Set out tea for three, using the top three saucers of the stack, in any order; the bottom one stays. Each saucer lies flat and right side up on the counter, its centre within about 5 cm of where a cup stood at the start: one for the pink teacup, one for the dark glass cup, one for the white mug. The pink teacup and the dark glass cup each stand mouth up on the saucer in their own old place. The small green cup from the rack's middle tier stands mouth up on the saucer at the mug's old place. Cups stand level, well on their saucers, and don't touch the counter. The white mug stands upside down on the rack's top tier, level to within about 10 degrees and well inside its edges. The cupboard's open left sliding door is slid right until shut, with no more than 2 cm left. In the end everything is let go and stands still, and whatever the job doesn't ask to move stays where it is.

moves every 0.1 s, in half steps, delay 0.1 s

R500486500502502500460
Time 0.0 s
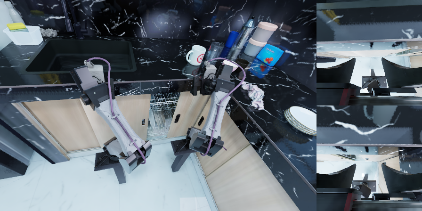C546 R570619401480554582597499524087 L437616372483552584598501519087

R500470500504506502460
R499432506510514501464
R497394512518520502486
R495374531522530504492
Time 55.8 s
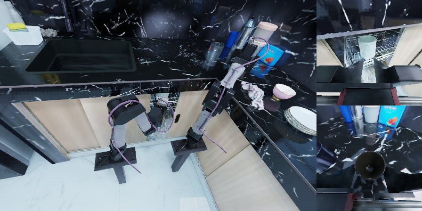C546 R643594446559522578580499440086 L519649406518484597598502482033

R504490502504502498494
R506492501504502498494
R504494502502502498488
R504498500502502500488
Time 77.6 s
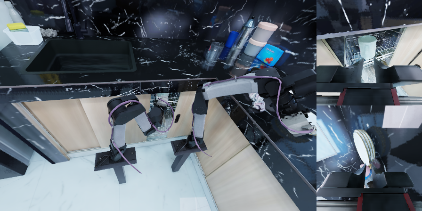C546 R650590342581557488444582507017 L519649406518484597598502482033

R520512502
R516506503
R510500501
R506498501
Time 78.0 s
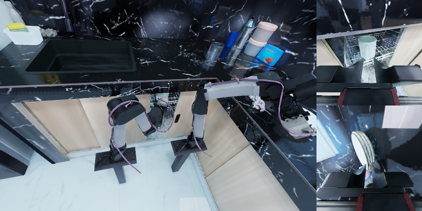C546 R653592342581557488443582507017 L519649406518484597598502482033

R502496502
R502494502
R502494504
R502494504
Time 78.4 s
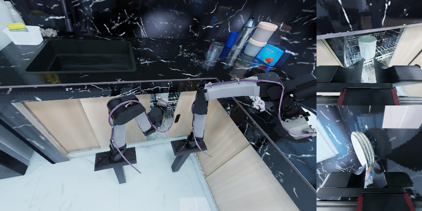C546 R653593341581557488444582507017 L519649406518484597598502482033

R500496502502500498482
R498496500500500500482
R498498500500500500493
R498500502500498500493
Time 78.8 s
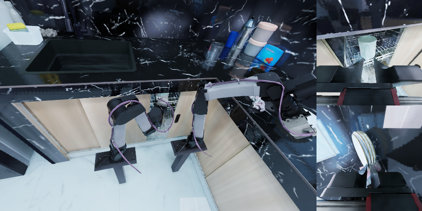C546 R654592342582556488445583507008 L519649406518484597598502482033

R498500502500498500493
R496490502
R496480502
R494456501
R498436498
R502432498497500494493
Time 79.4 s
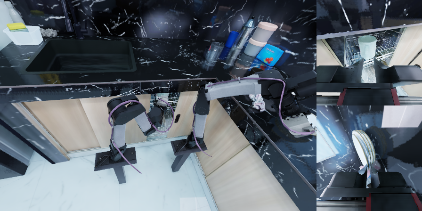C546 R652590342580559489441581508007 L519649406518484597598502482033

R502434500495498490493
R500454500495498490493
R502468498497498490493
R502478500497498492493
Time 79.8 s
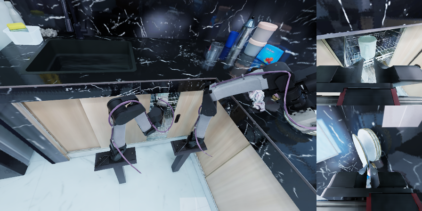C546 R652584342580559489442581508007 L519649406518484597598502482033

R502480500497498494493
R502480500497498494493
R502478500497498494493
R500482500497498494493
R500490500
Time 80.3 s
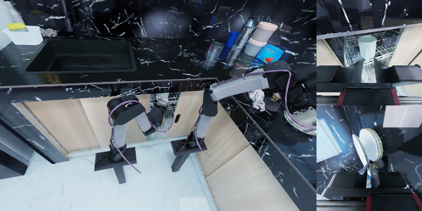C546 R652582342581557489443582508007 L519649406518484597598502482033

R500496500
R500496500
R500496502
R500496502
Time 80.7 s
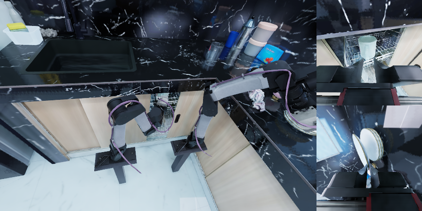C546 R652582342581557489443582507007 L519649406518484597598502482033

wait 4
R499496512
R496494524500496498493
R491490551500492498493
R487488572500490498493
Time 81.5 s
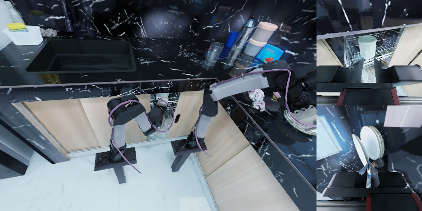C546 R652581344582557491444582505007 L519649406518484597598502482033

R482486566502494496493
R476484563502498496493
R474484563500498496493
R475484573500496498493
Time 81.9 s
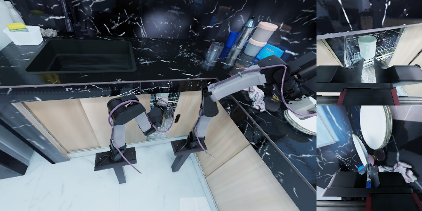C546 R652580356583555499445583500007 L519649406518484597598502482033

R480490544
R484490540502504498493
R486494547500504500493
R482492566500498500493
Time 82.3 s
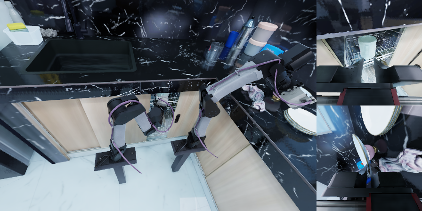C546 R649577368584554506446584496007 L519649406518484597598502482033

R490492541
R498500538500506500493
R499504550498504500493
R494502567500500500493
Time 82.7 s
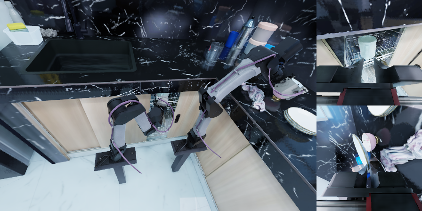C546 R645575381584552513449585492007 L519649406518484597598502482033

R500502540
R498502538498506500493
R494500549498504498493
R492498567498498498493
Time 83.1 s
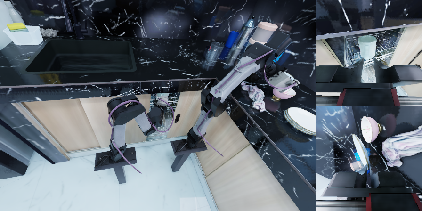C546 R643574393584551518450586490007 L519649406518484597598502482033

R500502542
R500506542496504498493
R495504551498504498493
R490502567498500496493
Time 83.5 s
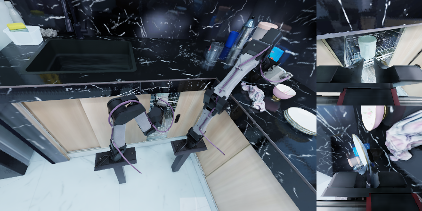C546 R641574402583551523451586487007 L519649406518484597598502482033

R500504544
R500510546496504498493
R497510553496502496493
R490510569498498496493
